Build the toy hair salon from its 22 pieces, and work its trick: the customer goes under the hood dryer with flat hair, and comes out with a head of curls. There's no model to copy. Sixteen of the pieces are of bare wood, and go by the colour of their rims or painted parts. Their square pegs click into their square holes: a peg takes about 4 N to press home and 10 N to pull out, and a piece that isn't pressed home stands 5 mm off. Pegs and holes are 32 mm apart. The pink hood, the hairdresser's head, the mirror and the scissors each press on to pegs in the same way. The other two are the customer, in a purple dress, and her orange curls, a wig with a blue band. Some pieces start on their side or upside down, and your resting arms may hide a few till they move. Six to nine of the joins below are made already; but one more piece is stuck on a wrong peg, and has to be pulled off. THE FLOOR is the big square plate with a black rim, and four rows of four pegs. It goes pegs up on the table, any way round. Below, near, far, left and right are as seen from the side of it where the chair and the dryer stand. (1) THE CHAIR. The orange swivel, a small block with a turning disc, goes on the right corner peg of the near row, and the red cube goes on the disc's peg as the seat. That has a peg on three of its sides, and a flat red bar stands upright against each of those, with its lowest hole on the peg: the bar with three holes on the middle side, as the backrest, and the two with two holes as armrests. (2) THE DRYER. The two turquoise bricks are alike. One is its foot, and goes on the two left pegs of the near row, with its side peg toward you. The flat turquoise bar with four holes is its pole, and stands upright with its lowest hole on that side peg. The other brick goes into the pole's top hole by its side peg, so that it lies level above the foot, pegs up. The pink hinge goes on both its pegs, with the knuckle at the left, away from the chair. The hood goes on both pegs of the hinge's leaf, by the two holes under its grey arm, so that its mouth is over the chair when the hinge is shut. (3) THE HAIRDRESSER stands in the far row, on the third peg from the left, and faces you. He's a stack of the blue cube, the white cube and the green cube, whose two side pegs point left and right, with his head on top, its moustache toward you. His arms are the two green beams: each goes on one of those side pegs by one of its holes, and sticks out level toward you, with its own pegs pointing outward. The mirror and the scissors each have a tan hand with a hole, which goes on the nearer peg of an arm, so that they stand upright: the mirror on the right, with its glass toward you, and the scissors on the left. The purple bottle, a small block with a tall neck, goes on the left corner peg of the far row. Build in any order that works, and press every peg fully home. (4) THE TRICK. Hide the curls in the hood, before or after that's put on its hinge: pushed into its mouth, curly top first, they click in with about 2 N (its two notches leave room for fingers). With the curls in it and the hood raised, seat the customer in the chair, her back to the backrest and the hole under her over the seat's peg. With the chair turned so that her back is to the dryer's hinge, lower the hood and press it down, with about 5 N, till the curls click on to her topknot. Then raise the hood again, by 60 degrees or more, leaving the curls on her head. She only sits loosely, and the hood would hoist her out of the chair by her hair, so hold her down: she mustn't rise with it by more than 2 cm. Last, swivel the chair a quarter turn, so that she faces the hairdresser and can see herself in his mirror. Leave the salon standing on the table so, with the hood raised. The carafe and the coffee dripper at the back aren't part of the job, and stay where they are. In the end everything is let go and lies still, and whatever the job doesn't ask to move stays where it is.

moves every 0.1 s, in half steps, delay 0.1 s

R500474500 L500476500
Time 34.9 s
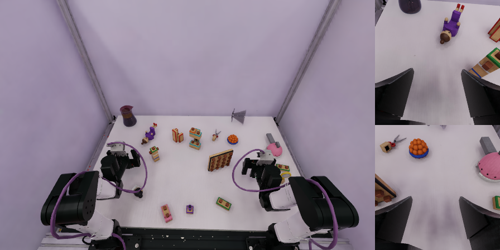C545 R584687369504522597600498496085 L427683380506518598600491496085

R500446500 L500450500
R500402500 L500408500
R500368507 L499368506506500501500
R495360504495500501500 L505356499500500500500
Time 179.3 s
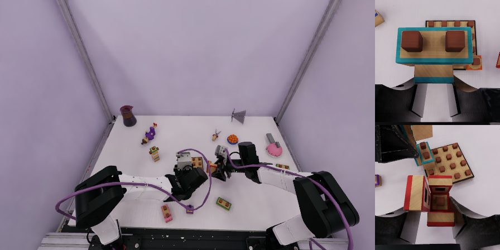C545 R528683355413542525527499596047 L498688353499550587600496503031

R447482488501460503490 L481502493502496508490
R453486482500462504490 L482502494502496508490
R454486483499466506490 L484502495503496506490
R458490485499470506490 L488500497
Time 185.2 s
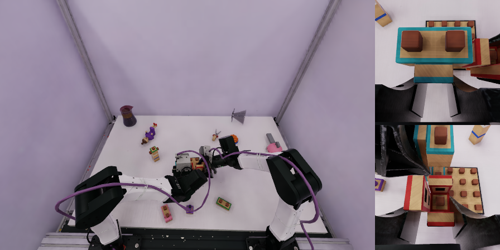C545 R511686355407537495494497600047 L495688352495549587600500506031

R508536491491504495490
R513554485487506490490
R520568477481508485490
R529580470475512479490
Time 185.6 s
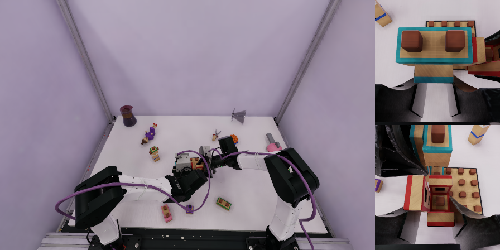C545 R510687356407536496494497600047 L495688352495549587600500506031

R534590464472514472490
R539592460470514471490
R539594460470514469490
R544600456468514468490
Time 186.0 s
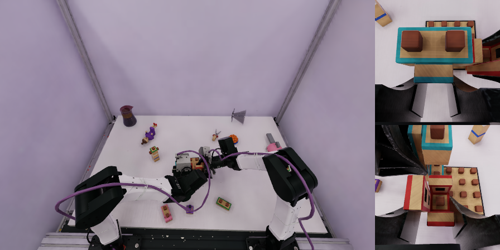C545 R510688356407536496494497600047 L495688352495549587600500506031

R545604454464514466490
R547608451464516463490
R550612450464516463490
R551618447460516461490
R555622444459516458490
R554622446459516458490
R554622446459516458490
R554620446461516459490
R555622444459516458490
R554620446459516458490
R555622444459516458490
R554620446459516458490
R555622444459516458490
R555622444459516458490
R555622444459516458490
R554622446459516458490
R555620444459516458490
R555622444459516458490
R500500500500500500490
hold
R503506499
R503508499
R503508499
R503508499
R503506499
R503498499
R503490499
R503482499
R504476498
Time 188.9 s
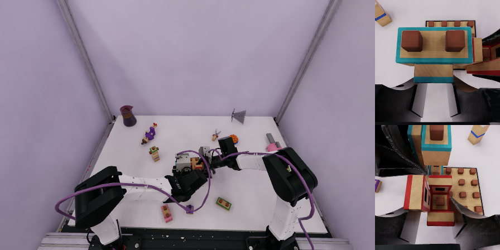C545 R510688356407535496494497600047 L495688352495549587600500506031

R505478496
R505482496
R505482496
R505482496
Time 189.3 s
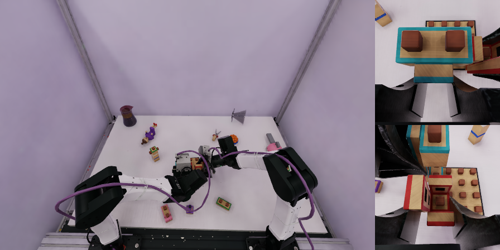C545 R510688356407536495494499600047 L495688352495549587600500506031

R504480498
R504480498
R504480498
R504480498
R504480498
R504480498
R503482499
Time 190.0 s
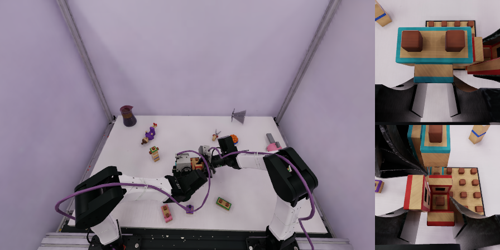C545 R510687356407536495494499600047 L495688352495549587600500505031

R503490499
hold
R502506501
R502506501
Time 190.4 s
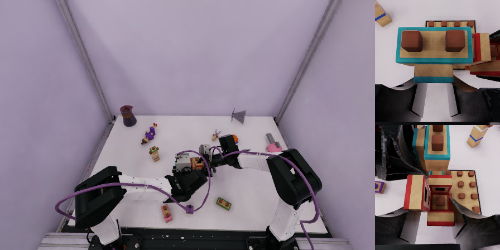C545 R510684356407536495494498600047 L495688352495549587600500505031

R502506501
R502506501
R502506501
R502506501
R502506501
R501506503
R502506501
R502506501
R502506501
R502504501
R504508498498502496490
R508510493496504495490
R509510492496504495490
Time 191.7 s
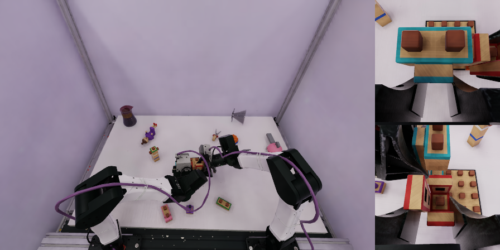C545 R510685356407536496495498600047 L495688352495549587600500505031

R508512491
R508514491
R507518488495502497490
R506520490495502497490
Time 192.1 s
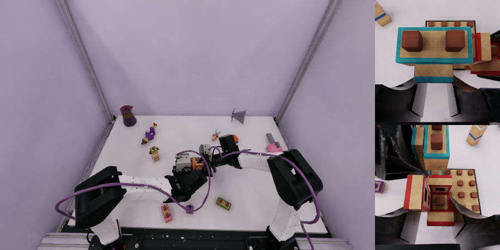C545 R511685356407537496495498600047 L495688352495549587600500505031

R506518490
R506518490
R505516491
R505516491
R505516491
R505516491
R505516491
R505516491
R505516491
R504512493
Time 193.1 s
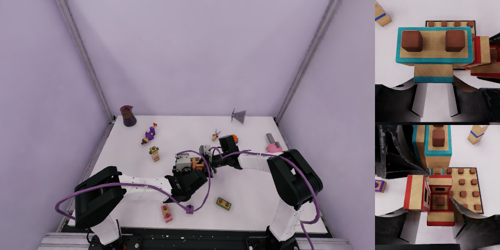C545 R511686355407538496495499600047 L495688352495549587600500505031

R501506498
hold
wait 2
R498500503501498503490
R497500505501498505490
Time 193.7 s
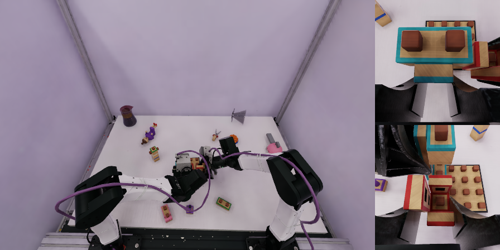C545 R512687354408538496496500600047 L495688352495549587600500505031

R498500503
hold
R498504499
R500506496
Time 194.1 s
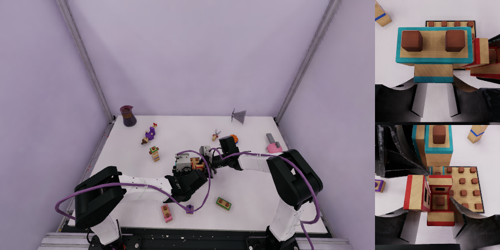C545 R511686355407537497496498600047 L495688352495549587600500505031

R500506496
R500508496
R500508496
R500510496
R500514496
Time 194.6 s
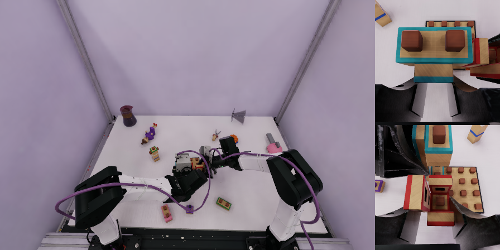C545 R511686355407537497496498600047 L495688352495549587600500505031

R500516496
R500516496
R500516496
R500514496
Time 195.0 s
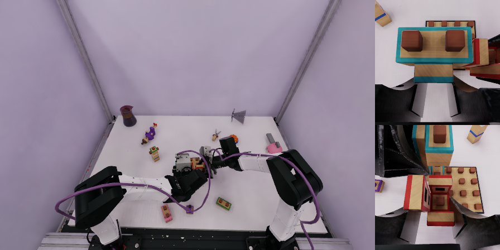C545 R511686355407537498496497600047 L495688352495549587600500505031

R500514496495498501490
R500514496495498501490
R500516496495498501490
R500516496493498500490
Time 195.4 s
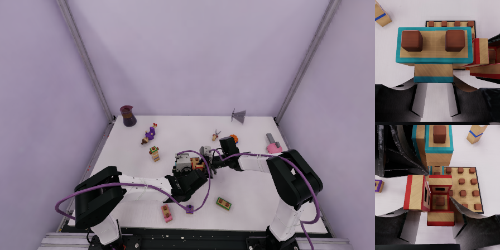C545 R511686355407537498496497600047 L495688352495549587600500505031

R500514496493498500490
R500514496493498500490
R500514496493498500490
R500514496493498500490
R500516496493498500490
R500514496495498501490
R500512496
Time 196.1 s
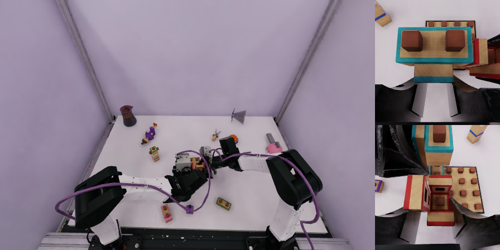C545 R511687355407537498497497600047 L495688352495549587600500505031

R502508497
R500508496
R502508497
R500508496
R500508496
R500508496
R502508497
R500508496
R500506496
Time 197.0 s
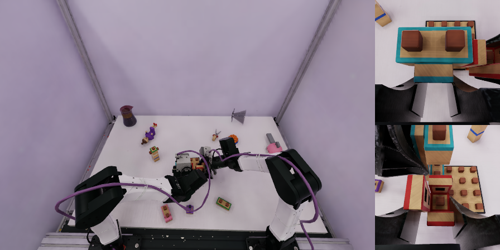C545 R511688355407537498497498600047 L495688352495549587600500505031

R502504497
R502504497
R503512490491498499490
R505518487486498496490
R508520486486498496490
R510518487487500495490
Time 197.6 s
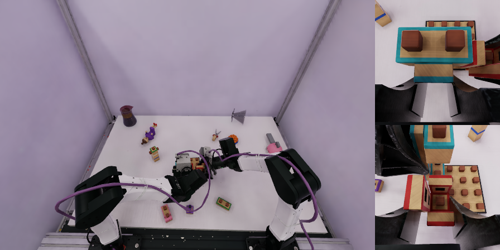C545 R511688355407537497497499600047 L495688352495549587600500505031

R504510489492498498490
R498506487493496500490
R508512491492500498490
R515516495491502495490
R506512490492500498490
R498506483493496500490
R507510488492498498490
R516516493492502493490
R517516494492504493490
R506508490494498499490
R496502484495494501490
R498504487496496500490
R504506493497498498490
R505508496
R505508496
R506508494
R506508494
R506508494
R505508496
R505508496
R505508496
R505508496
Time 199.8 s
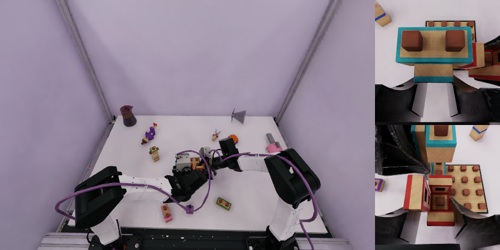C545 R511689355407537497496499600047 L495688352495549587600500505031

R505508496
R505508496
R505508496495502497490
R504506498495502497490
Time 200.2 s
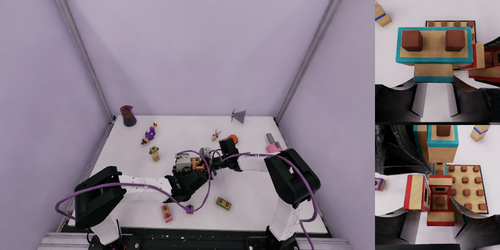C545 R511689354407537496495499600047 L495688352495549587600500505031

R504508498495502497490
R504506498495502497490
R504506498495502497490
R504508498495502497490
R504506498
R504506498
R504506498495502497490
R504506498495502497490
R504508498495502497490
R505506499495502497490
R505508499495502497490
R504506498495502497490
R504508498495502497490
R510532494491504492490
R516554493486508488490
R517556491486508488490
R522570485480510482490
R527582481477512475490
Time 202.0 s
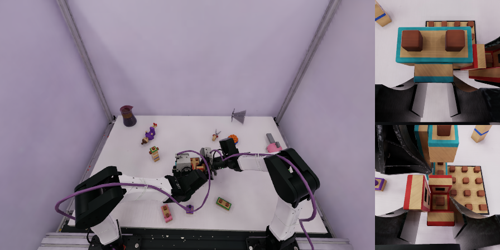C545 R511688354407535495494499600047 L495688352495549587600500505031

R531590479475514472490
R532592477476514470490
R536598474473516466490
R538602471472516465490
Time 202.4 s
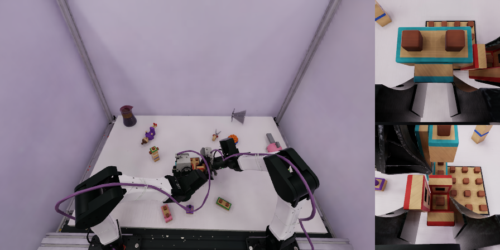C545 R511688354406534494493500600047 L495688352495549587600500505031

R539608469471516462490
R542612467469518461490
R543618465467518460490
R547622462465518457490
R547622462465518457490
R547622462465518457490
R547622462465518457490
R547622462467520458490
R547620462467520458490
